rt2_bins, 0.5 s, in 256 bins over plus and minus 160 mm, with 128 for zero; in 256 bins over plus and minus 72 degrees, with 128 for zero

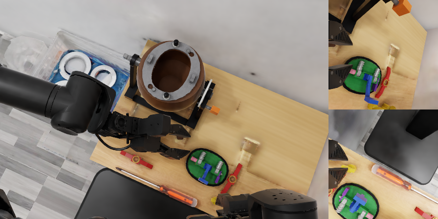R 202 -176 87, -3 6 -100, 86 50 0, 14. L 318 -19 59, 25 -67 -70, -93 -35 1, 38. Camera 211 -4 884, 21 9 -97, 42 -91 0

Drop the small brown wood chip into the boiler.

0 128 128 128 128 128 128 221 136 141 124 132 129 148 163
